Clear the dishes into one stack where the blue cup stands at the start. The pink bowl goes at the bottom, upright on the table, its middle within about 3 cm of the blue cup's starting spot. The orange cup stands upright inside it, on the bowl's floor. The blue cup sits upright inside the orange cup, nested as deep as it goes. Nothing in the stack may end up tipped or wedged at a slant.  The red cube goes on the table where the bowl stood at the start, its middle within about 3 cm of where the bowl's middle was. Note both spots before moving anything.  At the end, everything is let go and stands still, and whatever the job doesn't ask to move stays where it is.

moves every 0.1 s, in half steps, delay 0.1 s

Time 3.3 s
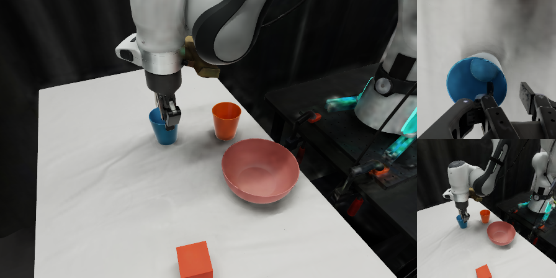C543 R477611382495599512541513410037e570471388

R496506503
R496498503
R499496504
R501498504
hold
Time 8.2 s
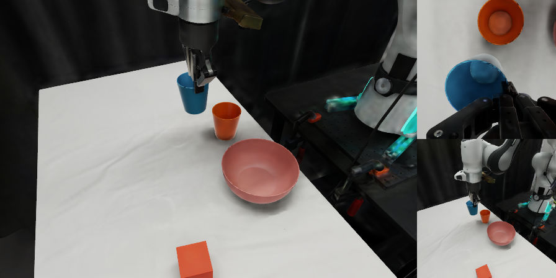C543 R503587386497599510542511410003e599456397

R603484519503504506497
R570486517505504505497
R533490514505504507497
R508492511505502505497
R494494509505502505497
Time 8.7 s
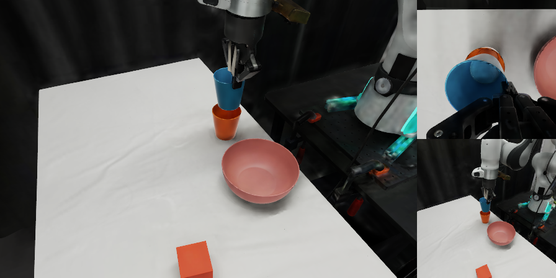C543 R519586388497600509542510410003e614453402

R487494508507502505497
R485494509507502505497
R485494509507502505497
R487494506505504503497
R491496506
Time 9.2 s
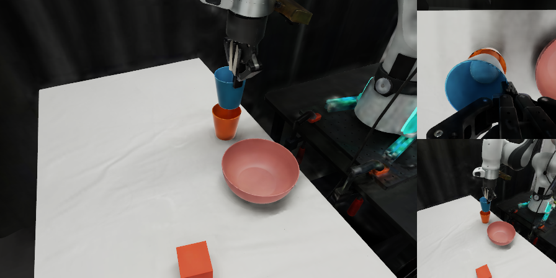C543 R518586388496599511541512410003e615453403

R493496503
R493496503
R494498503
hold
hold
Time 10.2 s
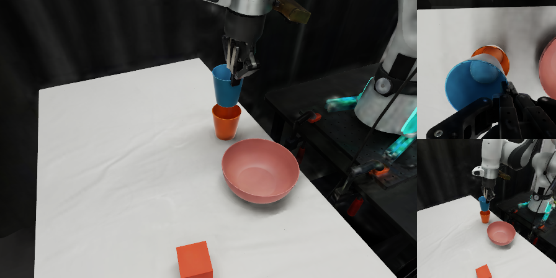C543 R517585389495599512540513409003e615453403

hold
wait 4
R499514494
R498528488
R498552488
R496572489
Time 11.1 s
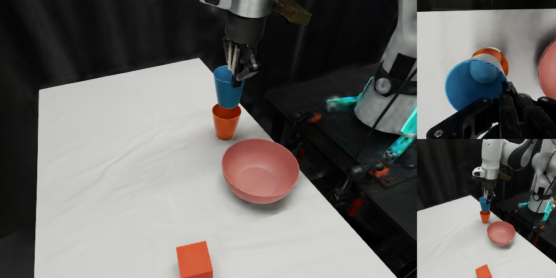C543 R518587388496599513541513410003e612453402

R495586493
R497594494
R500588498
R500580498
R500560498
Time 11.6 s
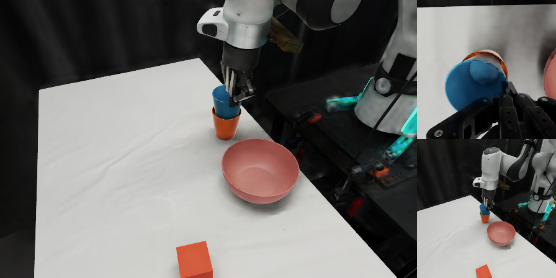C543 R517602387497599513541513410003e601455398

R500544498
R498524498
R496510499
R496502501
R496500501497500507497
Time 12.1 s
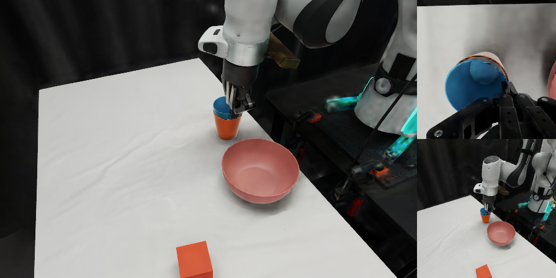C543 R518607387497599513541513410003e595457396

hold
hold
R506504501
R506502501
R504500499
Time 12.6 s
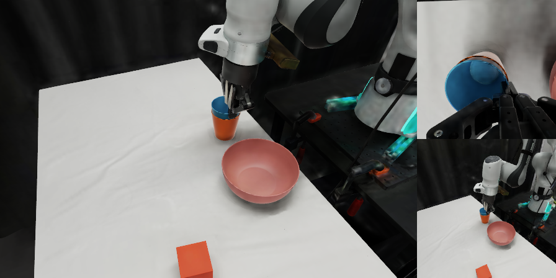C543 R517608387495599512541513410003e595457396

hold
hold
hold
R502498500500500500534
R502498500500500500534
R502498500500500500533
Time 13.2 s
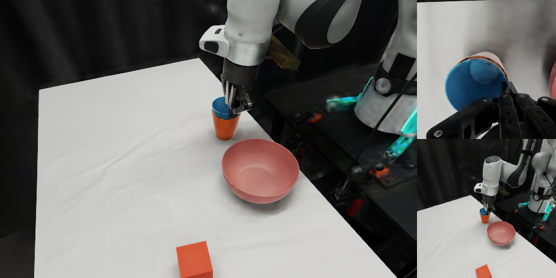C543 R517608387495599512541513410016e595457397

R502496500500500500521
R503478493500500500508
R506460489
R519452452502500500500
R537448416
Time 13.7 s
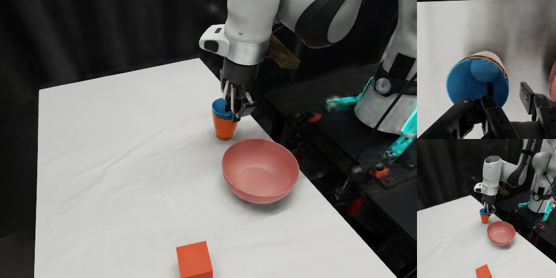C543 R517606386494599512541513410037e597457396

R555460372506500501500
R570476349508500501500
R576496341509500502500
R575510346511500502500
R569516355511500502500
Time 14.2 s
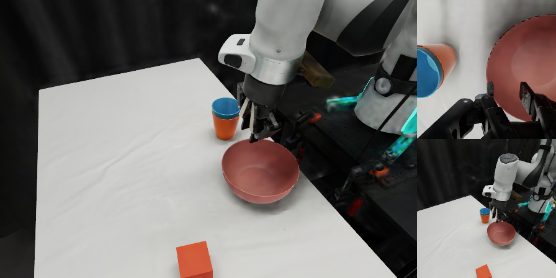C543 R528603359491598515540517410037e601456392

R562524360510500500500
R544528374510500498500
R532530386509500496500
R516528414507500497500
R508524433507502497500
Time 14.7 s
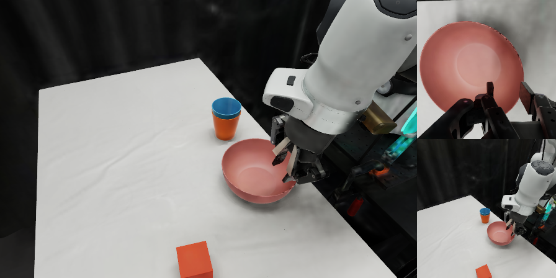C543 R539605336489598518540521411037e600457385

R501518459506502497500
R498512476506500497500
R495508487
R496504491
R499504492
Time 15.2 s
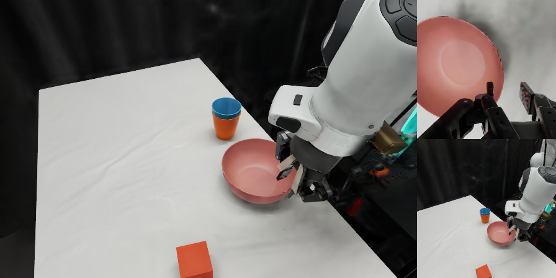C543 R540607332490598519540521411037e597459382

R499504492
R498504490
R498506490
R501506494
R502504498
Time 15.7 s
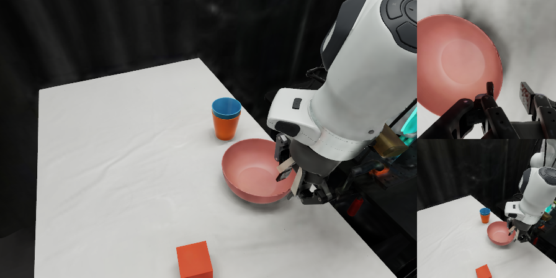C543 R539608331491597521540523411037e596459381

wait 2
R500496502
R500496502
R500496502
R500496502
R500496502
R500496502
R500496502
R500496502
R500496502
R500496502
R500496502
R500496502
R500496502
R499510508
R499526516
R498546521
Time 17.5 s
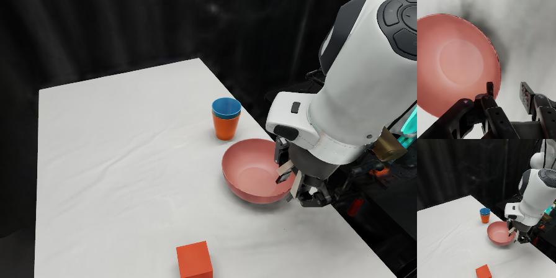C543 R539608332491597521540523411037e595460380

R496564521
R499568514
R499566506
R500554500
R499540494
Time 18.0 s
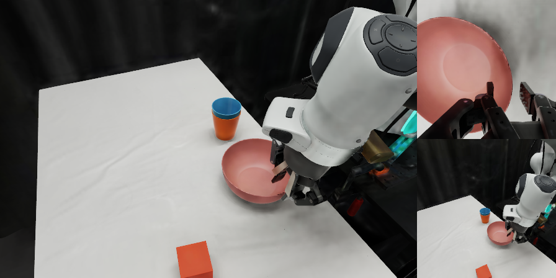C543 R539615336490597522540524411037e592461379

R499530492
R496524491
R496522491
R496524491
R497522493498500498464
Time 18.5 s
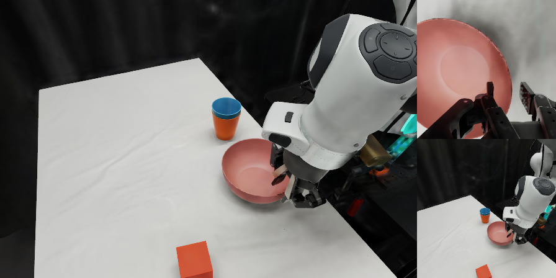C543 R539616335490597521540523411037e591462378

R495520495500500498464
R495514497500500498465
R495506497500500500480
hold
hold
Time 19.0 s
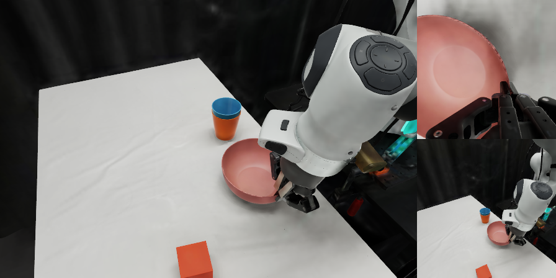C543 R538619335491597521540523411005e588463376

R500480502
R500464502
R500426502
R503392504
R508358509
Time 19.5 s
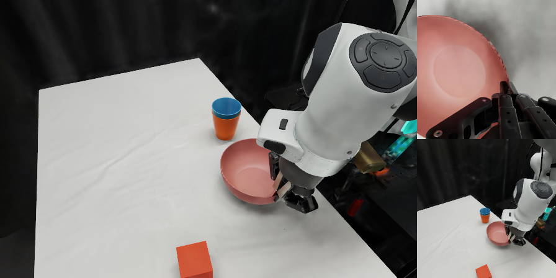C543 R537616333491598520539522411005e591462378

R510336512
R515340517
R518356521
R522390520
R526420520
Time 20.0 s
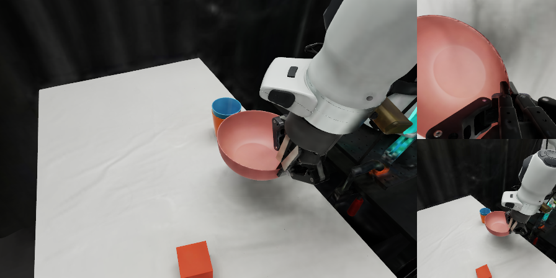C543 R535592333489597521538523411005e604456386

R528452517
R529470515501498494496
R529480515501498494496
R529482513501498494496
R528482511499496494496
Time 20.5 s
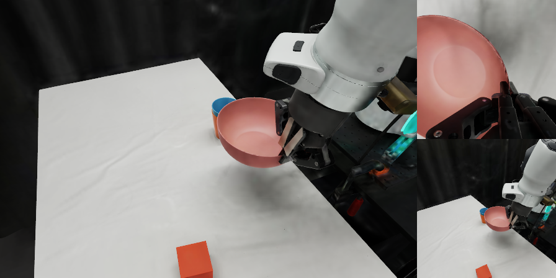C543 R535589333489597521538524411005e608455389

R528482511499496494496
R523480512
R514480512
R508486509
R503492506
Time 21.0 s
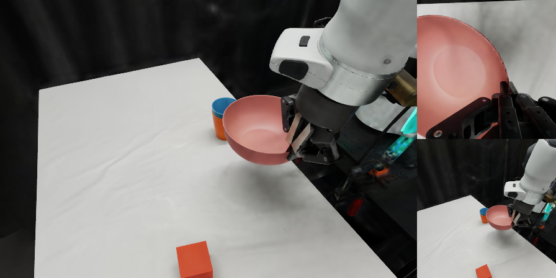C543 R538586334491597521540523411005e611454391

hold
R498504500
R495506497
R495506497
R493506497
R495506497
R495506495
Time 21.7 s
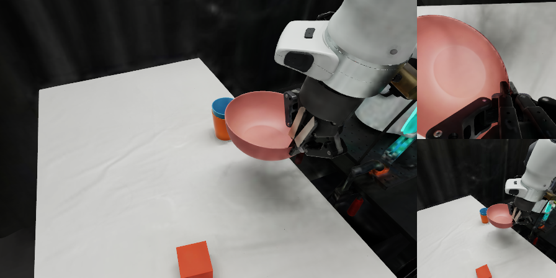C543 R539586335491597521540523411005e613454392

R495506495
R497506494
R497506494
R497506494
R495504495
R495504495
R495502495
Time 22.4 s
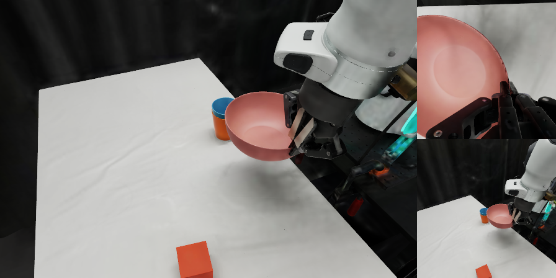C543 R539586335491597521540523411005e612454392

R495500495
R497498496
hold
hold
hold
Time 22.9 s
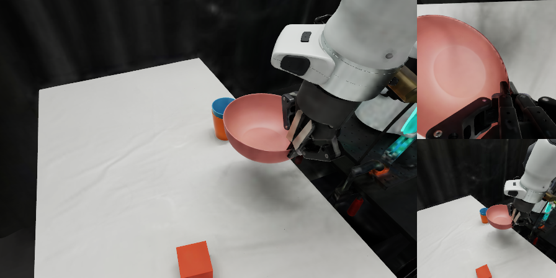C543 R538586335491597520540522411005e611454391

hold
R492490510
R483480515
R446480538
R418482562
R389486584
R373494593
R365502592
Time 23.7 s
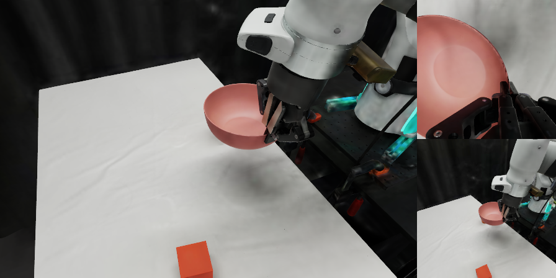C543 R524583345492598519540521411005e608454392

R360510589
R359516585
R359520583
R359528583
R361536583506498501496
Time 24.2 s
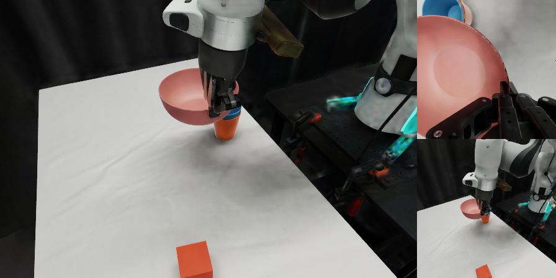C543 R500585362492598518539520410005e596458391

R375562574506498501496
R390584563505498503496
R424616539505496503496
R455636519504496501496
R479632506506496501496
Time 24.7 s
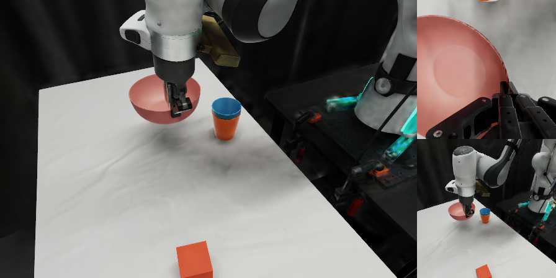C543 R483600373492598519539520410005e579466388

R488618500506498501496
R488584500505500503496
R486554501505500505496
R486522503505500505496
R488502502505500507496
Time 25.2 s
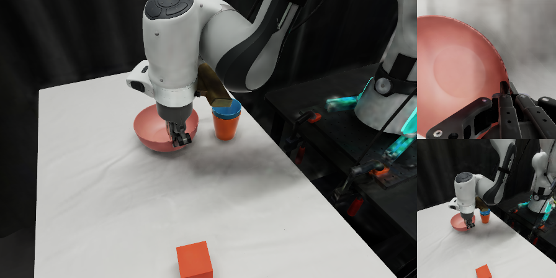C543 R482619373493598519541520411005e568474385

R494496503505502505496
R496498503505502505496
R496498503505502505496
R498498502505502505496
hold
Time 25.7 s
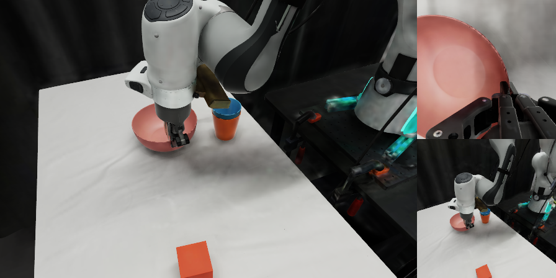C543 R481618373492598520540521411005e567475385

hold
hold
hold
hold
R503500504
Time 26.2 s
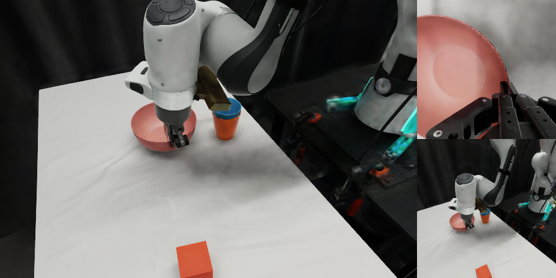C543 R481618373491597521540523411005e567475384

R502500502500500498533
R504500501500498498533
R502498500500498498532
R502498500500498498520
R506480497500498498507
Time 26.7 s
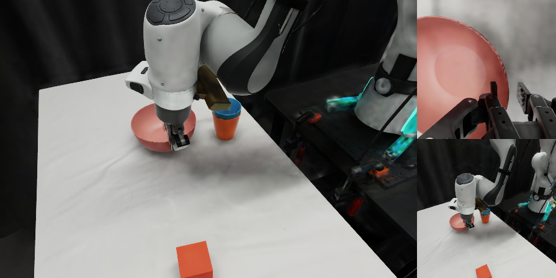C543 R481618373491597521539523411037e568474384

R507462493
R528430495498498498500
R549400499495500497500
R597394521493500495500
R638398540490500492500
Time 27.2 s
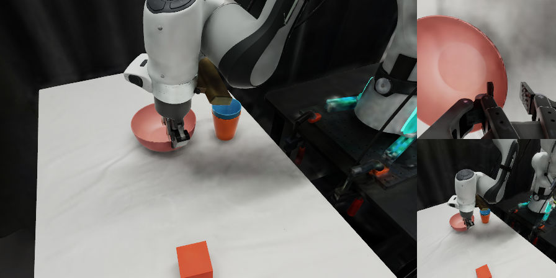C543 R482611373490597521539523411037e574470386

R665420557486498490500
R675438565486498490500
R656454561486498492500
R633464548487500496500
R600470532489500498500
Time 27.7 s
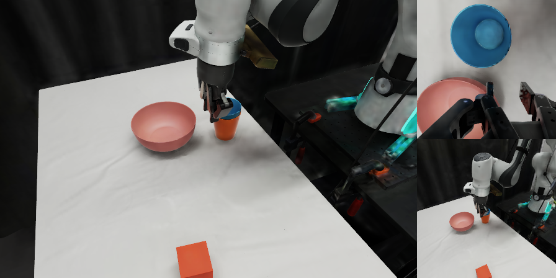C543 R508601383495599516540517410037e592458394

R571474523492500499500
R543480512492498499500
R523484506494498501500
R511486504494500501500
R507488503
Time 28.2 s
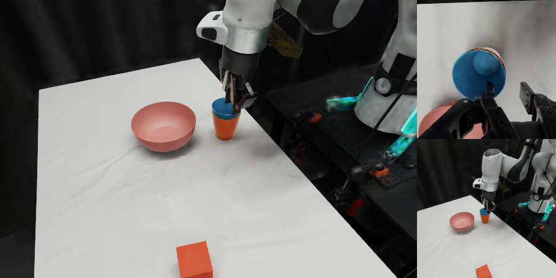C543 R517600386495599514541515410037e601455398

R505486503
R504486501
R504488501
R504490501
R504492499
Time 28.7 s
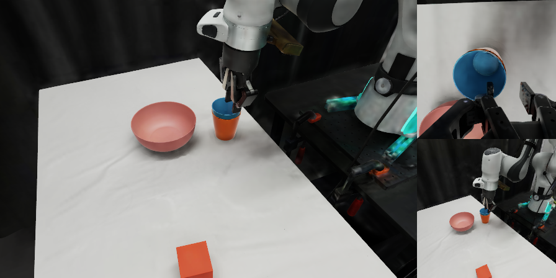C543 R517599386495599512540513409037e603455398

R504496497
hold
hold
hold
hold
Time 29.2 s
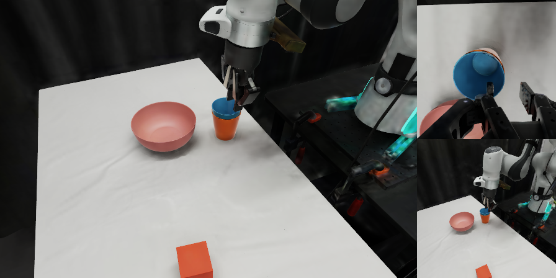C543 R517598386495599512540513409037e604455399

R498504500
R498504502
R498504500
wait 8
R498516500
R498528502
R497548505
R493564507
R492568510
R492568510
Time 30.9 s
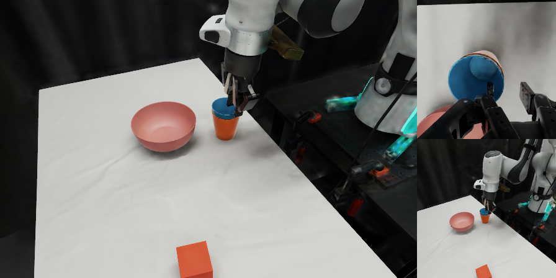C543 R518605386496599511541512409037e599456397

R490552510
R487536508
R485518507
R485506507
R485500507
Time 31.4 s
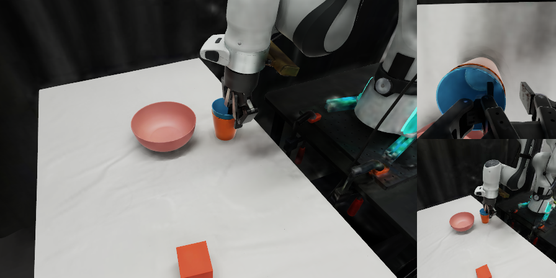C543 R518612387497599511541511409037e591458396

R487498506
R487498506
R487500506
R489500506503500504464
R493502503500500502464
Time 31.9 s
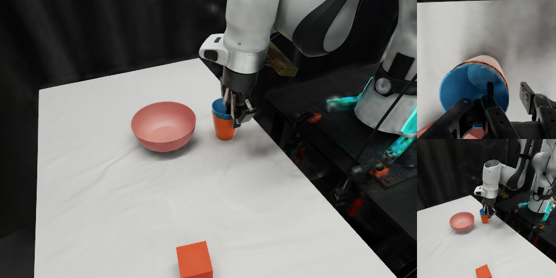C543 R517612388495599512540513409036e591459396

R496504501500500500465
R500504498500500500480
R500504498500500500495
R500502498500500500495
R500482498500500500495
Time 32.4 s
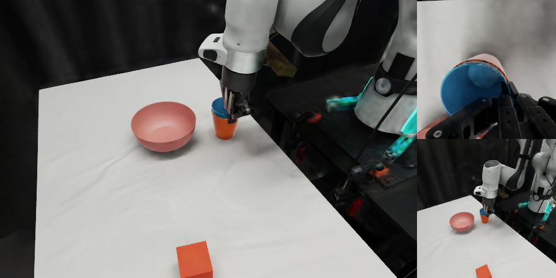C543 R516612388495599512540513409005e591458396

R500462498
R502420498
R506382497
R511358496
R519348492
R527370491
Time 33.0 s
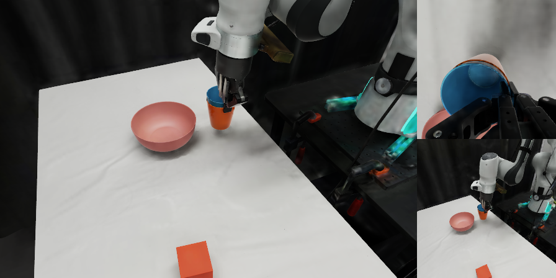C543 R513599389494599514539515409005e599456398

R531398490496496499495
R533436490495496497495
R533466490495496495495
R532482488495496495495
R530488488495496495495
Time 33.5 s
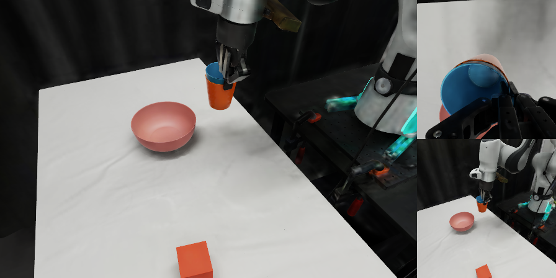C543 R513588389493599514538516409005e610454401

R530486488495496495495
R528486489495496495495
R525484491495496497495
R519484494
R514486497
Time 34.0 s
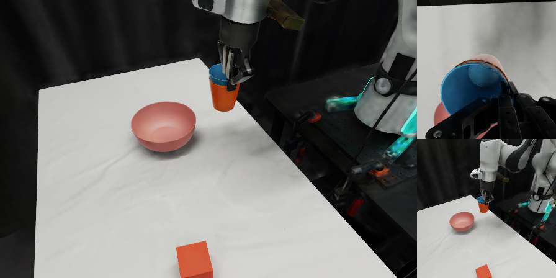C543 R516587388495599512540513409005e612453401

R508492501
hold
hold
R496506501
R494506499
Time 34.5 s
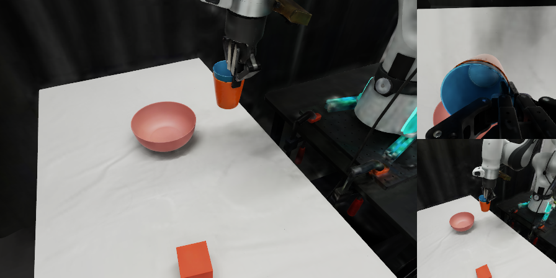C543 R517586388495599512541513409005e615453402

R494506499
R494506499
R494506499
R494506499
R494504499
R494504499
R494504499
R494504499
R494504499
R492502499
R494500499
R496500499
hold
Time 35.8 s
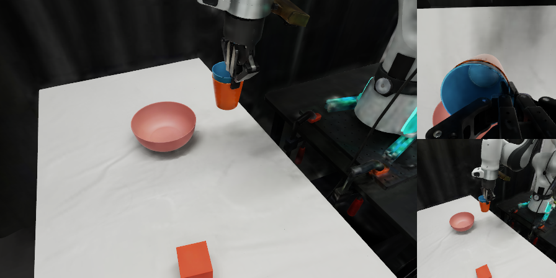C543 R517586388495599512541513409005e614453401

hold
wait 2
R479502498
R460504495
R415510489
R377518486
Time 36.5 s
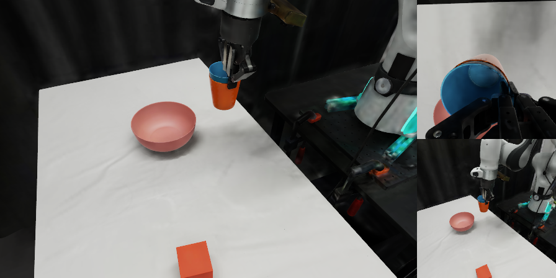C543 R513586387494599511540513409005e609454400

R346526482
R330532481
R341534485503498495495
R357532488505498495495
R395522495505498495495
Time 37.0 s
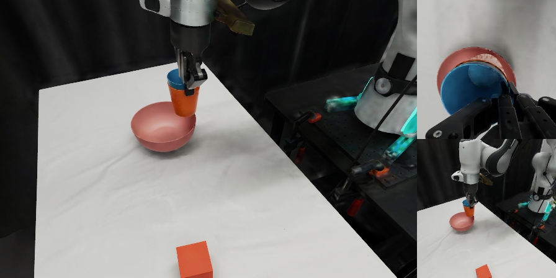C543 R485590383493599511540513409005e590459395

R425510500503500495495
R458498504
R483490507
R498486509
R504486511
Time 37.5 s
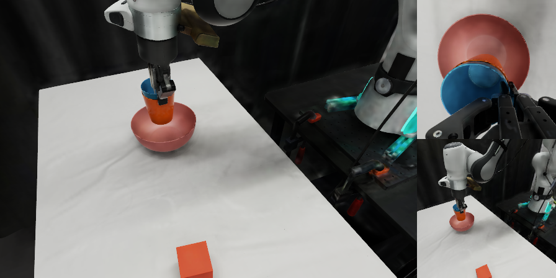C543 R475592381493599512540513409005e579465391

R506488511
R506488511
R504488509
R503490507
R503492506
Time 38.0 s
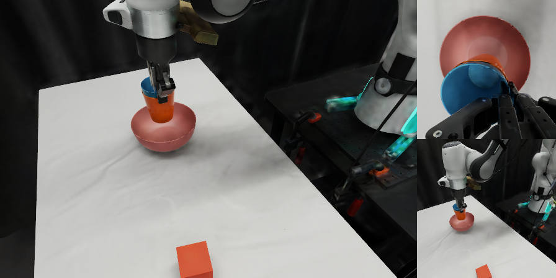C543 R475592382495599512540513409005e579465391

R505494503
R504494501
R504494501
R504494501
R504496501
R504498501
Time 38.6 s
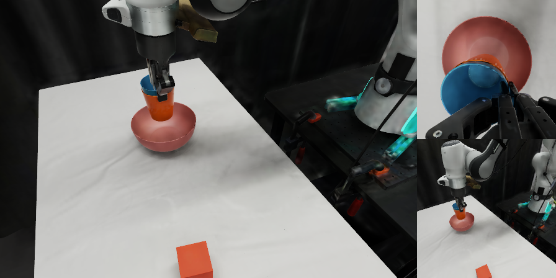C543 R475591382495599512540513409005e579465392

R506502499
R506504499
R506504499
R504502499
hold
